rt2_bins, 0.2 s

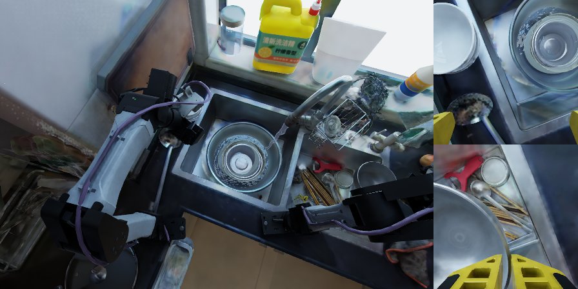R 62 -539 304, 18 -8 -98, -73 -68 -8, 6. L 306 102 373, 28 -30 -91, -71 -70 1, 94. Camera -6 16 969, 37 -1 -93, -6 -100 -1

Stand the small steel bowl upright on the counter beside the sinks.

0 125 109 128 128 127 126 254 128 128 128 128 128 128 1
